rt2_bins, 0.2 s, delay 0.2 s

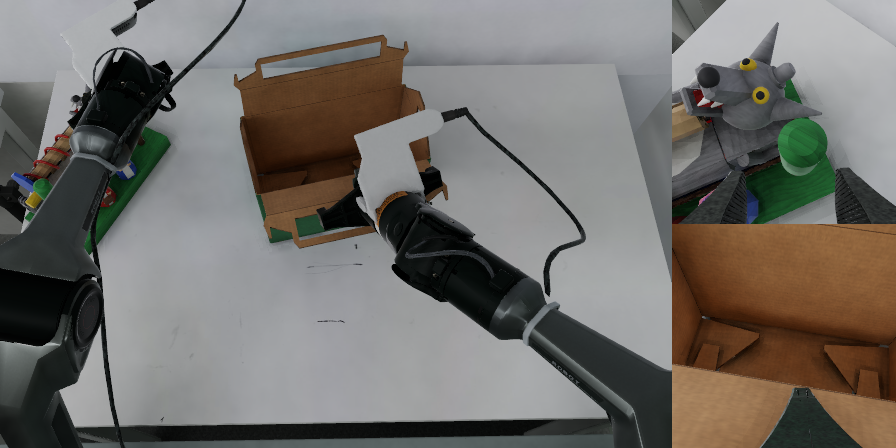R 362 -24 201, 71 28 -65, 38 -92 1, 0. L 503 310 166, 45 41 -79, 66 -75 -1, 40. Camera 4 -3 850, 42 1 -91, 0 -100 -1

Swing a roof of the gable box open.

0 127 127 128 128 128 129 255 128 128 128 128 128 128 145
